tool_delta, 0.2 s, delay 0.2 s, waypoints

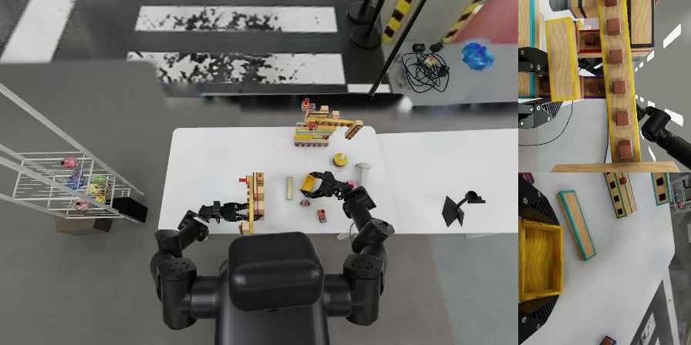R 230 1317 462, -71 59 39, 48 0 88, 95. L -3 1196 277, 100 0 2, 2 1 -100, 31. Camera 1337, -1 93 37, 100 1 0

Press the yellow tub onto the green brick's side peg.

R524482498501500501460 L500500500500500500469
